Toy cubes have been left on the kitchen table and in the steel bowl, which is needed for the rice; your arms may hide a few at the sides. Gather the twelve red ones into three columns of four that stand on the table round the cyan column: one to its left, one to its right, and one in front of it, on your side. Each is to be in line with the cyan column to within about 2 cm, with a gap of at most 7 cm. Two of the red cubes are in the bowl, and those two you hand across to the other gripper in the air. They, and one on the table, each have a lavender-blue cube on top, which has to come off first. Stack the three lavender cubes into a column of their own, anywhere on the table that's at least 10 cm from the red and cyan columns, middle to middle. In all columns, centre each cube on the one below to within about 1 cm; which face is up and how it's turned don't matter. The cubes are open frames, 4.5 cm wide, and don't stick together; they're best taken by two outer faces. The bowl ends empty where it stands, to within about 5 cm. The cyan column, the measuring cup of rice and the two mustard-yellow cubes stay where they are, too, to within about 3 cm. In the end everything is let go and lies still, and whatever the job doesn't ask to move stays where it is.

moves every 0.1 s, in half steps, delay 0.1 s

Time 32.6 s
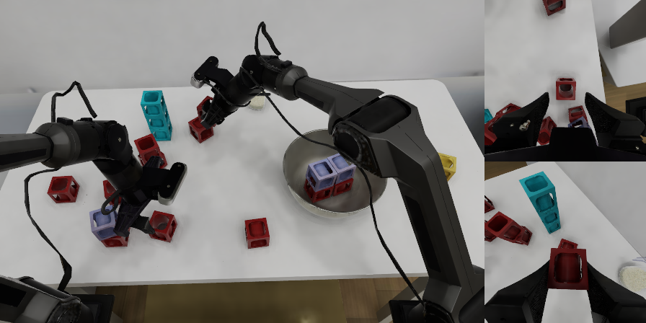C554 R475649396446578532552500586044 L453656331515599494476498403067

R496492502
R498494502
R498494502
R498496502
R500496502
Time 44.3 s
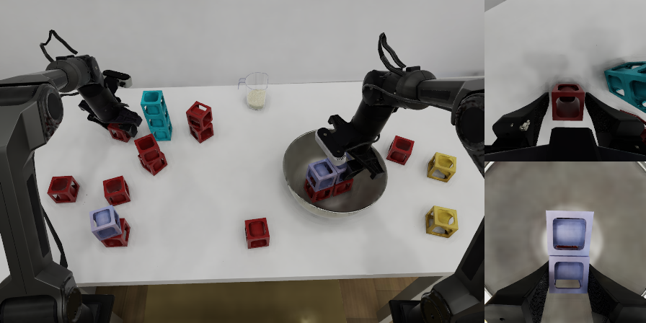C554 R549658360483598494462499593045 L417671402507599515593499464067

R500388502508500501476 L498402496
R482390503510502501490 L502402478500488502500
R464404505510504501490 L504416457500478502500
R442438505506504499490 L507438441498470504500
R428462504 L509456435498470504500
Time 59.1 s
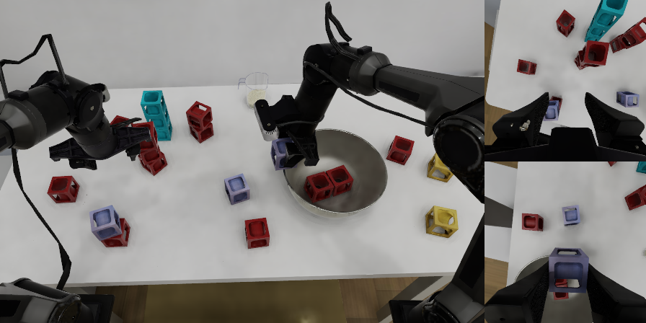C554 R516641357475597495481500598045 L433635351491596527596501527067

R433494496502520500490 L483524435506494499500
R454494500502514502490 L491516459
R458496502504512502490 L491514465
R460498501504512502490 L491514467504498500500
R458500502504512502490 L489516465
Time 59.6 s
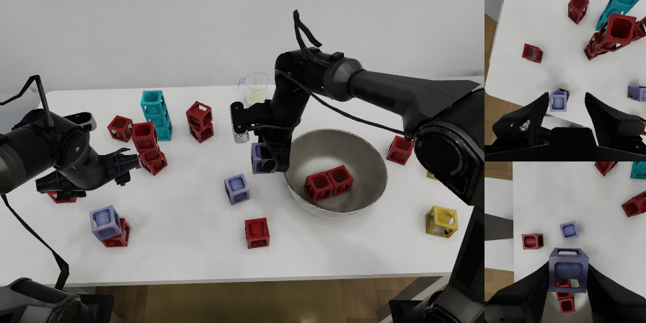C554 R505642355475597497493502600045 L429640338490595529595501532067

R468498501504508502490 L494510476
R476500504504506502490 L494508480504498500500
R478500506504506502490 L497508482
R478500506504506502490 L497510482
R480500506504504502490 L497508484
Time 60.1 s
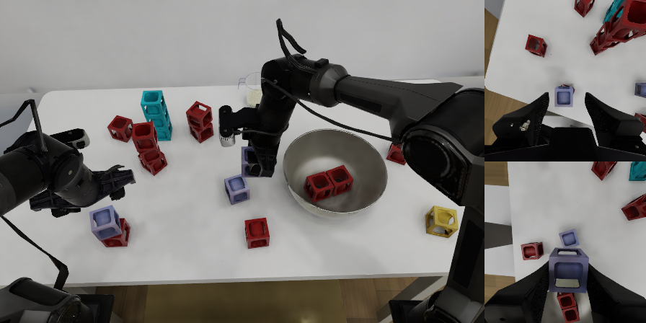C554 R500644354475597498498502600045 L427643333489595529594501533067

R480500504504504502490 L497506486
R480500506504504502490 L497506486
R480498506504504502490 L497506486502500500500
R482496505504504502490 L497504490
R486494505506502501490 L499502494
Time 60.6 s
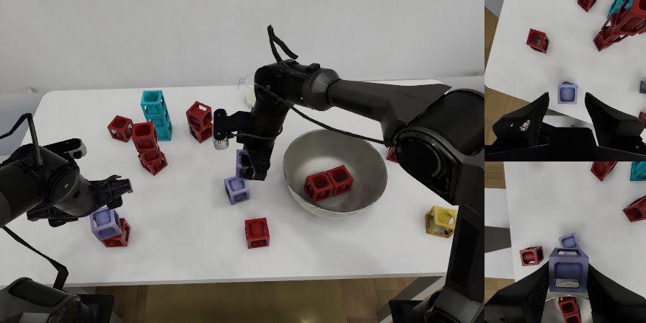C554 R497646353475597498500502600045 L426645329489595530594501534067

R491492507506502501490
R493492507
R495492506
R496492504
R496492504
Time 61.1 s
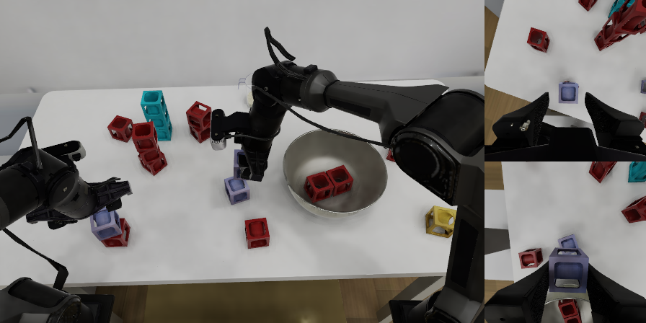C554 R496646354474597499501501600045 L426645329489595530594500534067

R496492504
R496492502
R498494502
R500496500
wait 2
R488524501 L502516502
R478548502 L502530502
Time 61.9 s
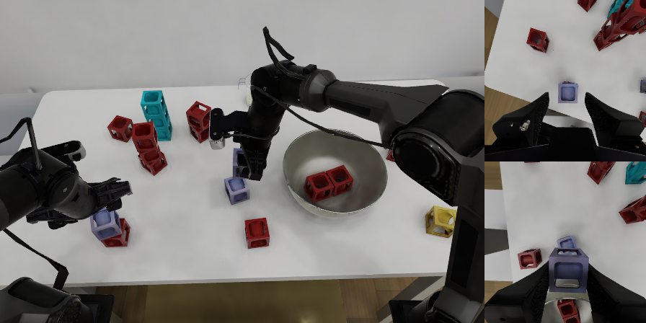C554 R496645354474597501501500600045 L426645329489595531594500534067

R474564500 L502538504
R482562496 L502532504
R492548495 L502534502
R498536494 L502534500
R499530494 L500536500
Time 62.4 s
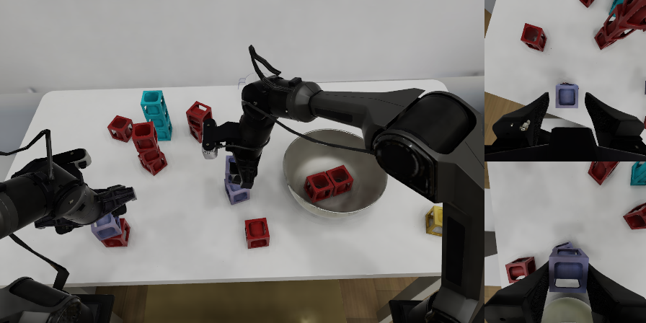C554 R492653355473596502500498600045 L426651329489594532594499534067

R501530492 L500530500
R501528492496500496490 L500526502
R501526492494500497490 L500524500
R501524492494500497490 L500522500
R503524492 L500522498
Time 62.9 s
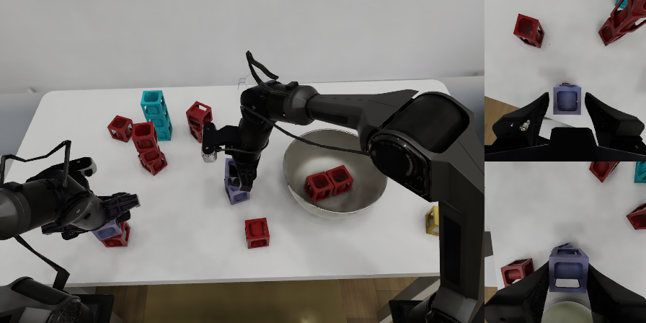C554 R491656355474596502500498600045 L426657329489594532594500534067

R501522494 L500522498
R501518494 L500516498
R501518494 L500510498
R501516492 L498506498
R501516492 L498504498
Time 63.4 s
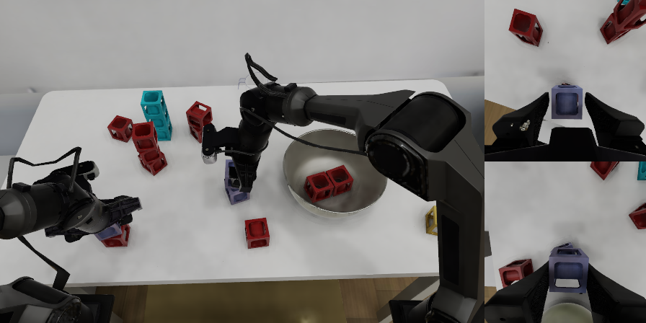C554 R491657355474597502501498600045 L427659330489594532594499534067

R501516492 L498504498
R503514494 L498504498
R502508496
R502504496
hold
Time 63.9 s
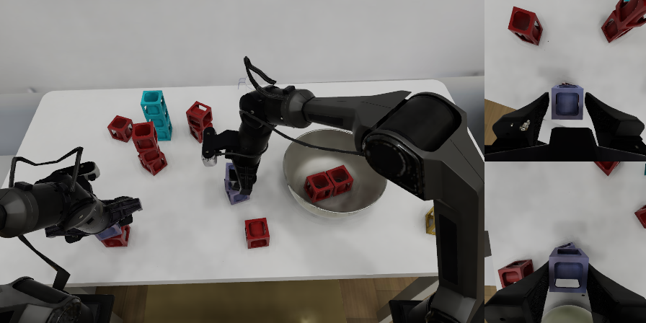C554 R491658355475597501501500600045 L426660329489594531594500534067

hold
hold
hold
R500498502500500500524 L500498500502500500460
R500498502500500500524 L500498500502500500460
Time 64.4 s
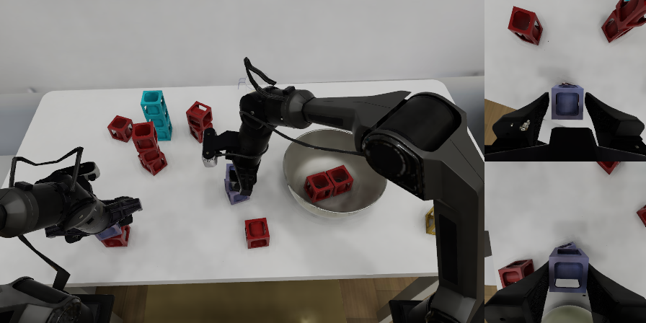C554 R492659354475597500501500600048 L426660329489594531594500534060

R500482500500500500518 L498478502502500500467
R498466500 L498456504502500500476
R500438500 L504430506500506500476
R502414500502496500500 L513416507498512500476
R524424502502492500500 L530428518498520500490
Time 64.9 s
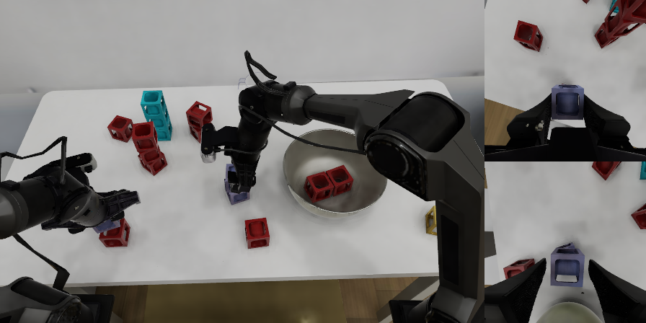C554 R491654355474597500501500600068 L427653331490594533595499531044

R545444504502490498500 L545444528496526500490
R561470505502488496500 L557458535498528500490
R573486506502488496500 L563466539498530500490
R575494504500486496500 L567472537498530500490
R572494502500486496500 L569472534498530500490
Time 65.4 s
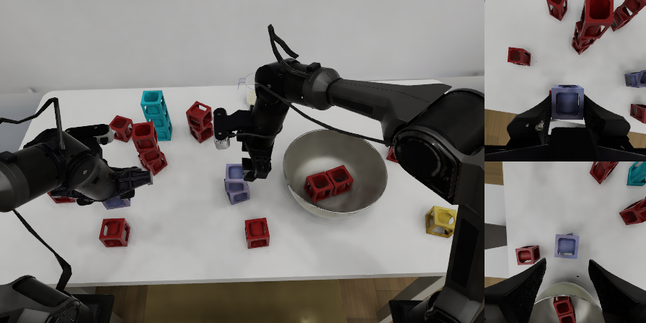C554 R499646355474597499495499600068 L436643338495594534599500513044

R570494500500486498500 L571474532498530500490
R570494496500486498500 L573476530498528500490
R570494496500486498500 L574478526498528500490
R568492496500486500500 L576480524498528500490
R568490496500486500500 L578480520498528498490
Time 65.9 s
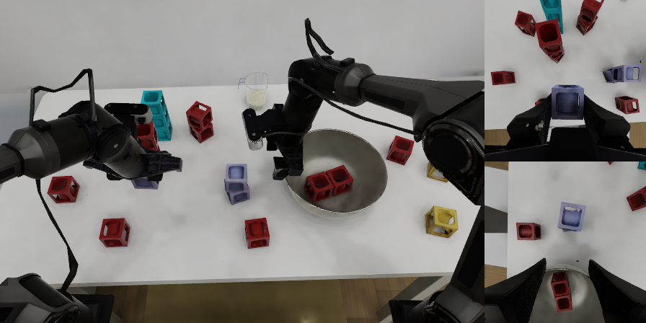C554 R513645356476597497486499599068 L451639346502594534600501492044

R568490496500486500500 L578482518498528498490
R568492496498486500500 L579484513498530500490
R568492494498486500500 L581486511498530500490
R566504492498486500500 L583486507498528500490
R564514493498486500500 L583486505498528498490
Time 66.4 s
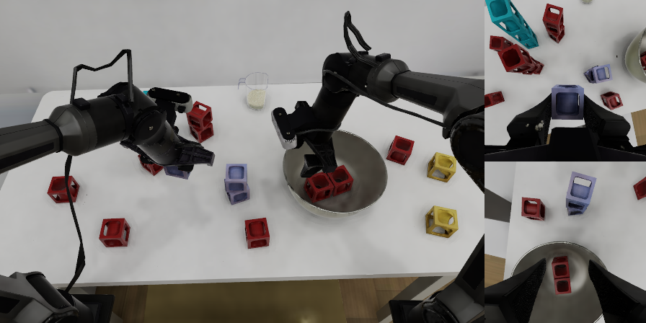C554 R526644356475597496478499598068 L467636350509594532596500472044

R554526493498488500500 L578488501500526498490
R542528496500490502500 L568490498500522500490
R530526499502494502500 L556492497498518500490
R518516500 L536494497498512500490
R514516501 L530494495498510500490
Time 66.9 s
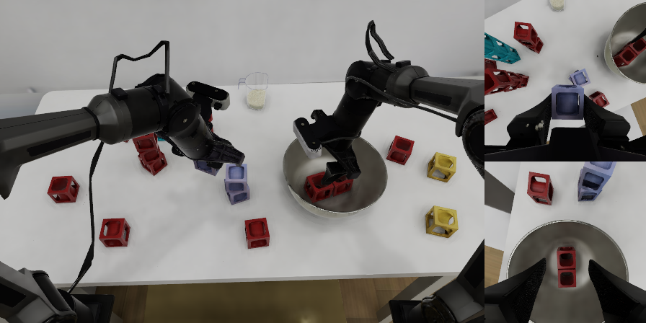C554 R534649354475597493472500596068 L481636352514594530590500457044

R514516499 L530494494498508498490
R514518499498498500500 L529492492500508498490
R514518499 L527492492500508498490
R512518497 L526492494500508498490
R512520497 L524492496500508498490
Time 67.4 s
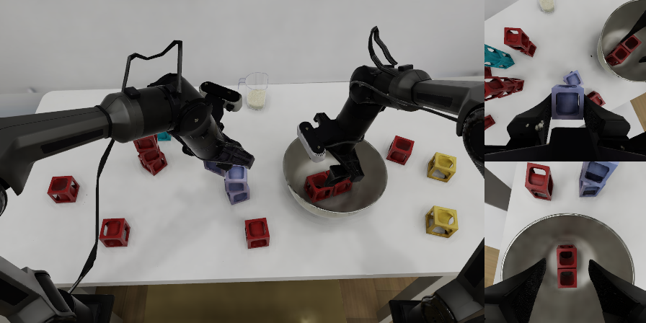C554 R536652355475596493471499596068 L485636351516594529588500452044

R512518497 L524492496500506498490
R510516497 L524492496498506498490
R508512497 L518492495
R508510497 L512492495
R506508498 L507494493
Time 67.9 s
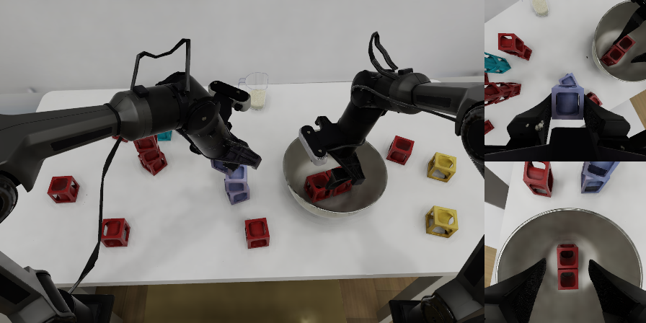C554 R537654354474596494471499596068 L489636352517594529586500449044

R506506498 L505494494
R506506498 L505492494
R506506498 L505492494
R504504498 L506494496
R502502498 L504496498
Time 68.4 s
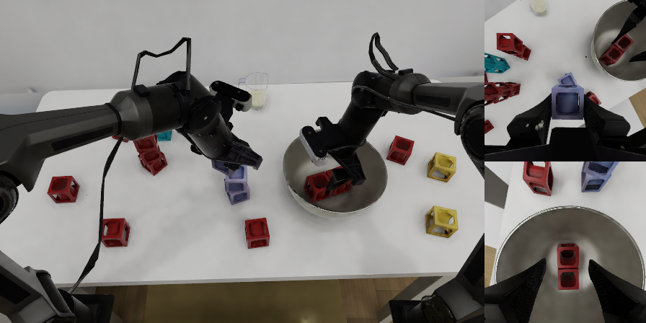C554 R538654354475596493471499596068 L489635351517594528586500448044

hold
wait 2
R500518500500494500500 L507524511
R498534502500492500500 L514546523
R498540502500490500500 L521560530502500500490
R498532504502492500500 L518552529
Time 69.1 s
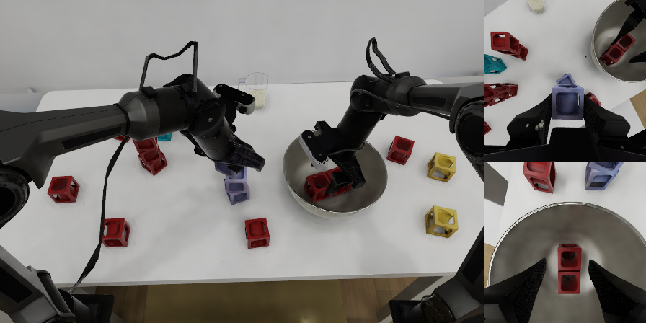C554 R538658354475596491468500595068 L491639352517595527585499448044

R498532502 L510538521
R498532502 L503526516
R498532500 L499520512
R498526500 L497518508
R498522500 L495516508
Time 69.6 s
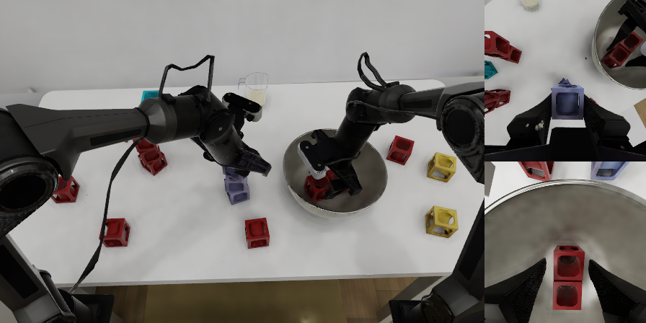C554 R538665355475596492466499594068 L493645354518595527585499447044

R498518500 L495516508
R498518500 L497516508
R498518500 L497516508
R498518500 L495514508
R498510500 L495512506
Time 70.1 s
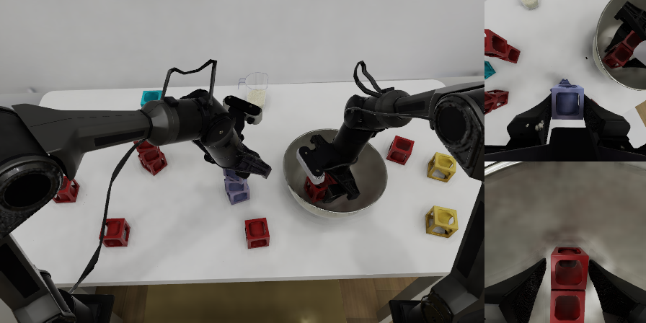C554 R538669355475596492466499594068 L494647354518595527585499447044

R498504500 L495510506
L495508506
L495508506
L495508506
L495506506
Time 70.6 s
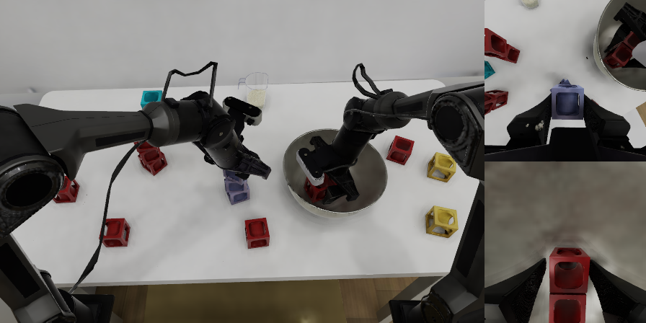C554 R538670355475596492466499594068 L493648354518595527585499447044

L496502504
hold
hold
hold
R500500500500500500460 L500500500500500502524
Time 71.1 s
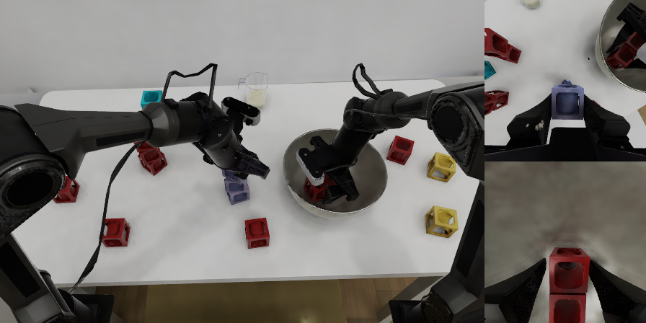C554 R538670355475596492466499594068 L493648355518594528585500448044

R500500500500500500460 L500498500500500502524
R500500500500500500468 L500478500500500500518
R500498500500500500476 L500458500
R500478500500500500476 L500428500506504498500
R498460502500502500476 L498404500511510493500
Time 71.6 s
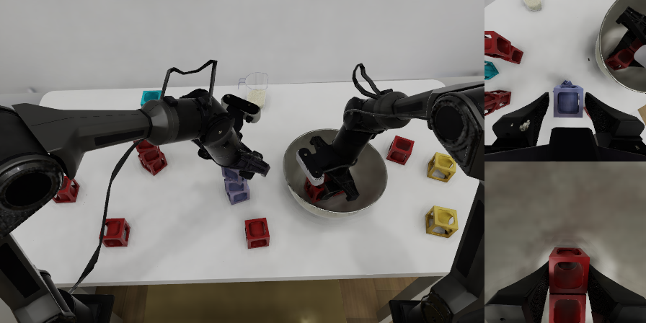C554 R538670355475596492466499594045 L493645356517594529585500448067

R498426502498506504490 L492404503519518488500
R498396504499512506490 L487416509527524486500
R489388507497520512490 L483430509531526485500
R483392511496526518490 L483436511535526483500
R465412517494530523490 L483444515539526485500
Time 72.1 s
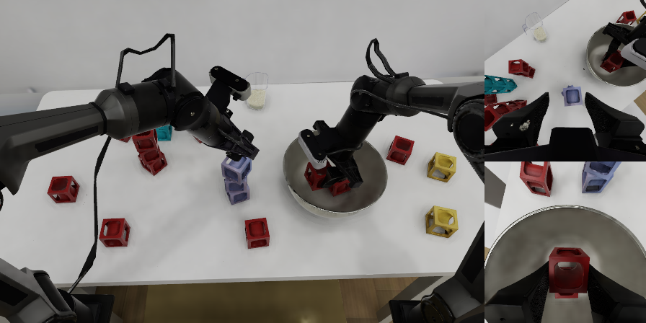C554 R536656355470595492471499596045 L490629358529587540578503437067

R452428522492530525490 L484450519543524486500
R442440525492530527490 L486464525545520488500
R436444525490530527490 L486474529545518490500
R432450526490528527490 L487482531547516492500
R430454524488526525490 L485486533550516496500
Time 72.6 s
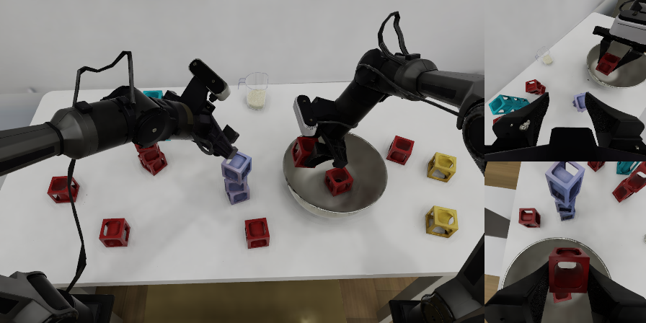C554 R526643360454589496491500600045 L486623362542570557569516429067

R430456524486524525490 L482488530550514498500
R430456522486524527490 L482488526550514498500
R428456522484524527490 L479490518552512500500
R428456522484522527490 L475490514552508500500
R428456522482522528490 L470490506550506498500
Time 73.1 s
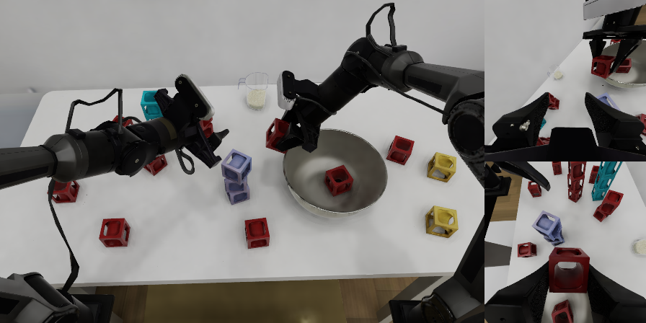C554 R512637366439579499508508599045 L482623367550549572560540431067

R427454520482520528490 L468492501550506498500
R427454518480520528490 L467492489550506498500
R427454518480518528490 L466490479550506500500
R427454518478518530490 L478488482536504501500
R427454518478518530490 L491488491520502500500
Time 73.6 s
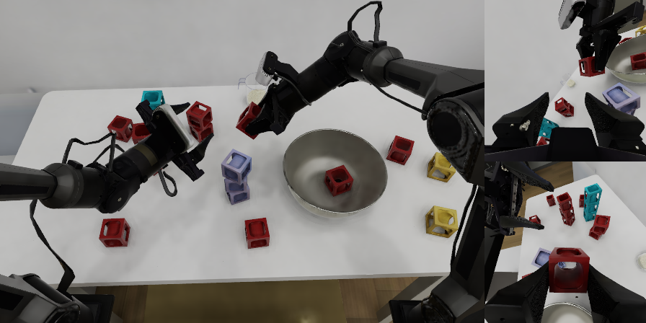C554 R498630370426567500520522596045 L475623365554523581558559445067

R451464510484512521490 L498490498508500499500
R455470510486510519490
R455472512488510519490
R453474512488510519490
R465476511491508515490
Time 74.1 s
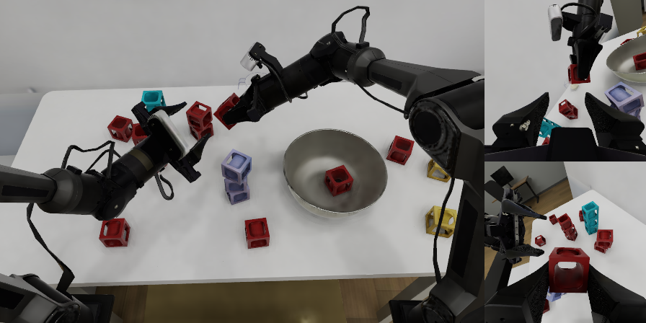C554 R488626372417556500524536590045 L474622365554518582558562448067

R471482510493506513490
R475488512493506513490
R477490512495506510490
R477492512495506510490
R477490510497504508490
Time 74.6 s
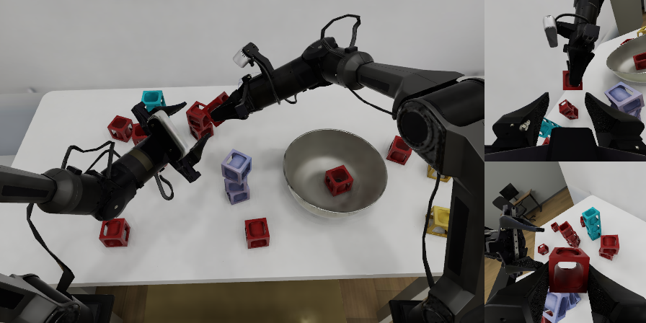C554 R483626374413550500525544586045 L474621365554518582558563448067

R479488510497504510490
R479488510497504508490
R485488509499504508490
R491486507501502506490
R494486504
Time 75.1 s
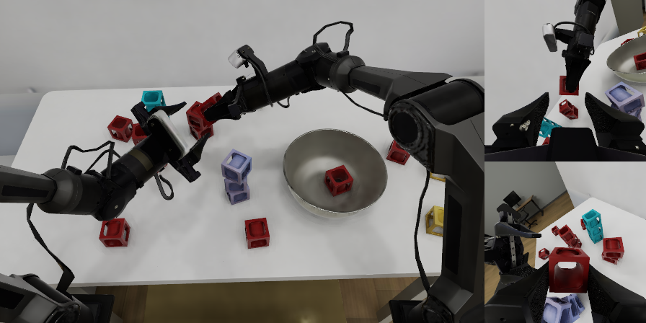C554 R479627375411546501526548584045 L474621365554518582558563448067

R496486504
R496486504
R496486504
R496488502
R498492500
R498496500
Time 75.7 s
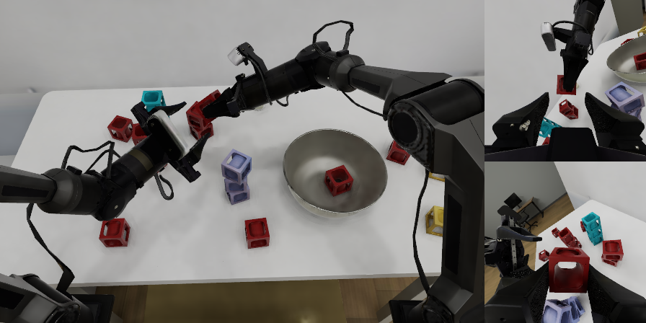C554 R479626376411545501526548584045 L474621365554518582558563448067

hold
hold
hold
hold
L512506525502504504500
L520508543502506506500
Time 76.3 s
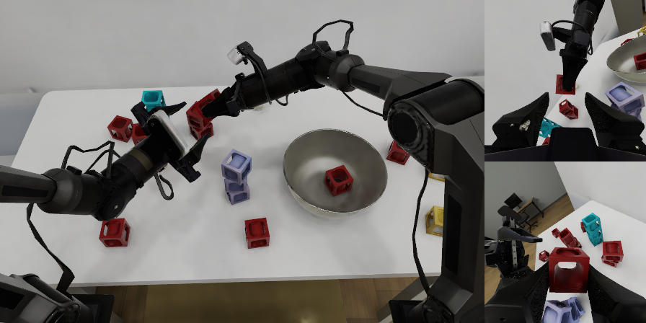C554 R479625376411545502525547584045 L474622365554518582558563448067

L522504544502508506500
L525500540502506504500
L525502534
L523506530
L520508526
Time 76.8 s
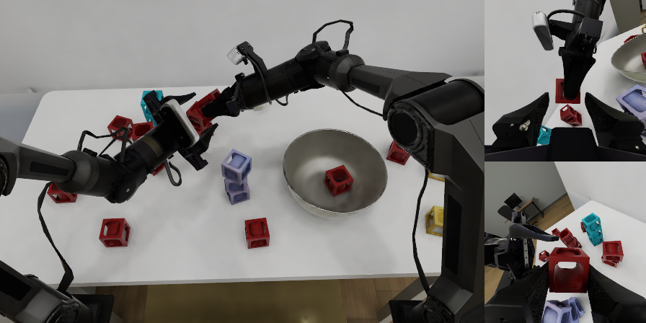C554 R479625376411545502525547584045 L478623373556518581555565448067

L518508521
L516506519
L513504517
L513504517
L515506517
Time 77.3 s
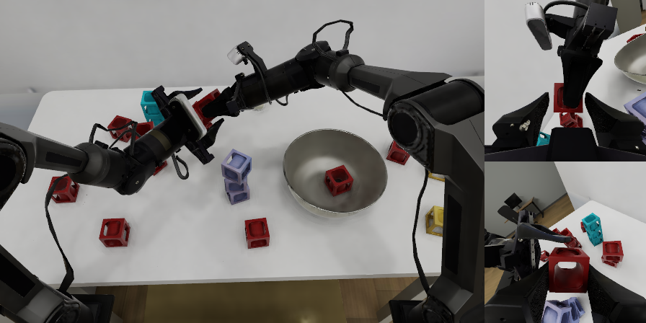C554 R479625376411545502525547584045 L481624377556518581555565447067

L513506513
L509504507
L504502506
L504502504
L504502504
L504502504
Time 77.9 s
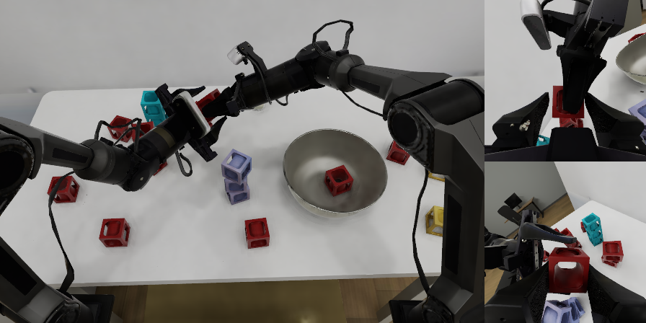C554 R479625376411545502525547584045 L482624378556518581555565447067

L504502502
hold
hold
hold
hold
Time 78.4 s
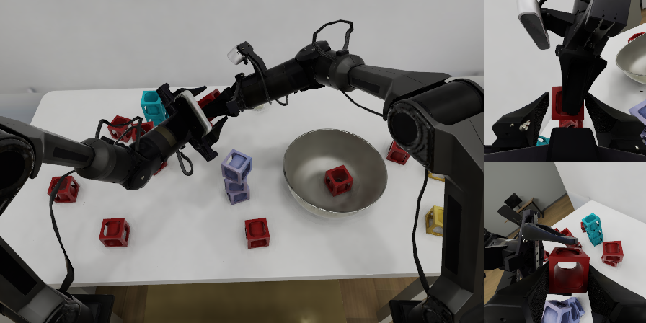C554 R479625376411545502525547584045 L482624379556519581554565447067

L500500500502500500460
L500500500502500500460
L500500500502500500467
L500498500502500498476
L500498500502500498476
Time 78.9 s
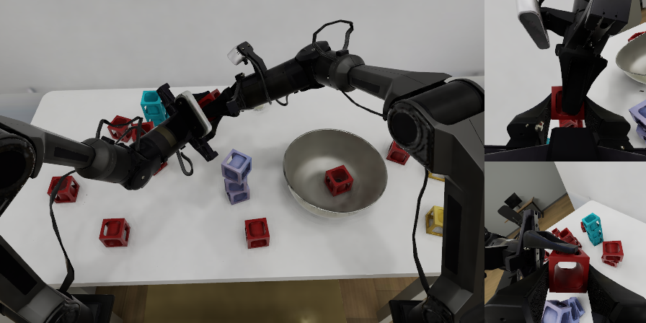C554 R479626376411545501525547584045 L482625379556519581554565447044

L500498500500500498476
hold
hold
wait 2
R500500498498500500524
R502498500498500500524
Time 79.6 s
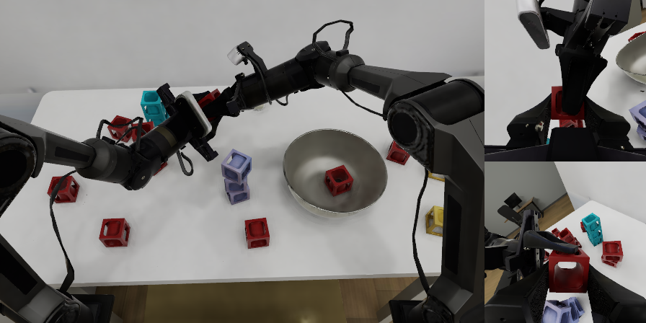C554 R479626376411545502525547585047 L482625379556519581555565447044

R514492499500500500518
R526488502
R548478500 L487498507496496504490
R568470502 L475496512489492509490
R580484497505500492500 L452494522479484514490
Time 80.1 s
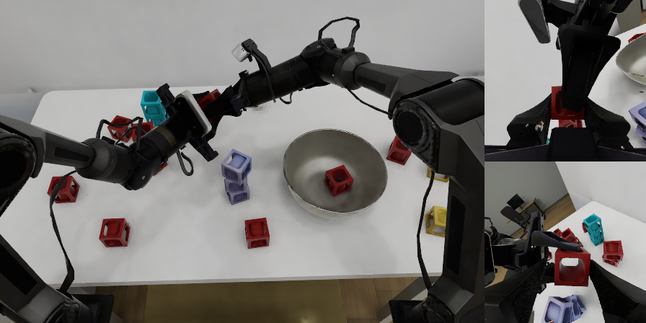C554 R482623375410544500524548584068 L482625379555520581555564446044

R580500493509496483500 L434492530473478516490
R575528484514490473500 L422496529469474517490
R572546478517484466500 L418500525469472517490
R570556476521480464500 L417502519469472515490
R570560476523480462500 L415504517469472513490
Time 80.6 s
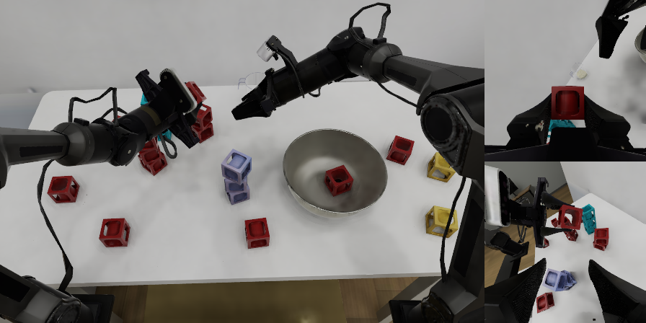C554 R495624373416555499525539589068 L469624384540540583558560444044

R572558476523478462500 L413504513467472511490
R575556480521478462500 L413506511467472509490
R577554484523478462500 L412508507464472507490
R579554483521478462500 L414510505464474507490
R581550485521476462500 L414514501462476505490
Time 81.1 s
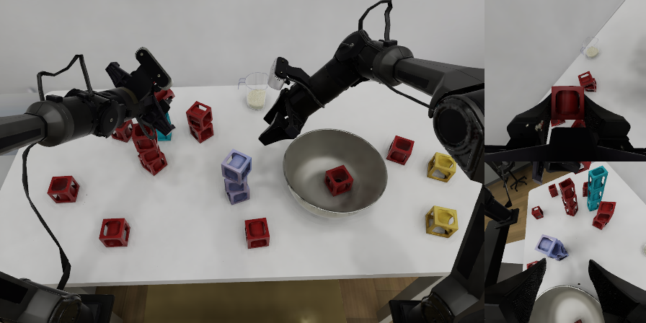C554 R508634367432573494516523596068 L451625388520560578566551444044

R583548489523476462500 L418516501462476503490
R586544491523476462500 L422526501460478499490
R586542493521474462500 L422536503457478496490
R588540493519474462500 L426542504455482492490
R590538494519474462500 L432544506457486488490
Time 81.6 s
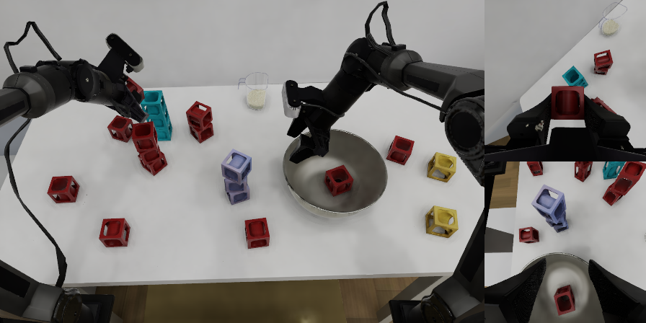C554 R522642363453588492501509600068 L434629390507577563576537446044

R590536494519472464500 L439548509461490485490
R590536494517472464500 L443550513464492483490
R564524501514480475500 L464536507475496486490
R560522501512482479500 L472532506479498486490
R558520501510484479500 L475530508483500485490
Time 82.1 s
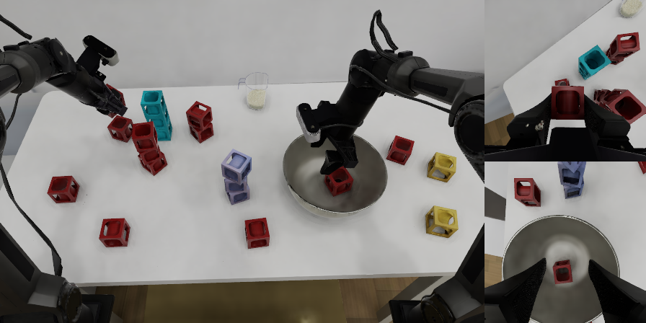C554 R536648360474596493484503599068 L422638393510589545583517447044

R558520499510482479500 L477530510485500485490
R544514500509488485500 L482520503489502489490
R538514503507490487500 L488516503491502491490
R534514503507492489500 L490514503491504493490
R534516501507490489500 L490516503491502493490
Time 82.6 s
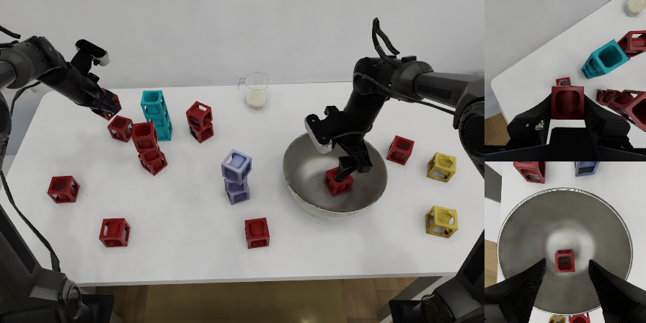C554 R543651359484598494475502597068 L417643396516591539585508448044

R532514501505492490500 L490514501491502493490
R530512501505492492500 L492512499493502491490
R530512501505492492500 L494512499493504491490
R530512501505492492500 L494512501493504493490
R526510502505494494500 L496510500495504492490
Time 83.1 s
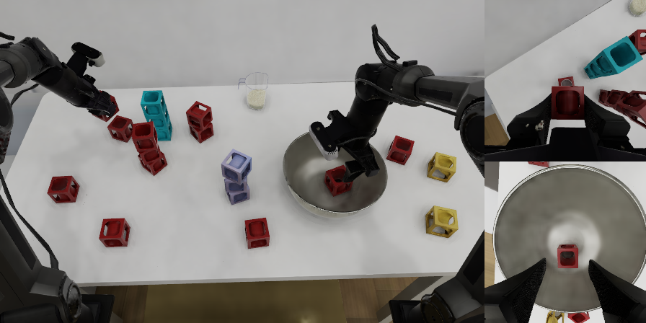C554 R547653358488599494470502595068 L415646397519591537586503449044

R520508502506496496500 L500504496496502494490
R516504505506498496500 L501500494496502496490
R514502505504498496500 L503498494
R512502505 L503498494
R512502505 L505500494496504496490
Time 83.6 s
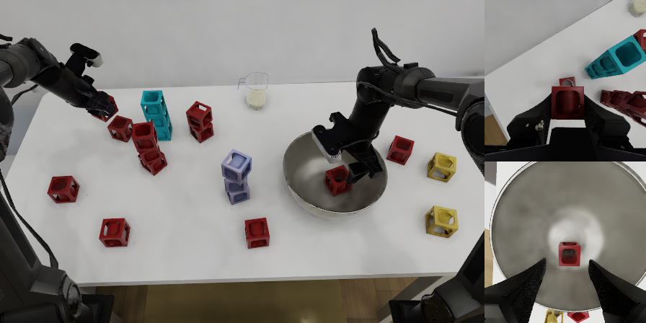C554 R548654358490599495469502595068 L414647398520591536586501449044

R511502507 L503500494
R510502505 L502500496
R506502501
R504502500
hold
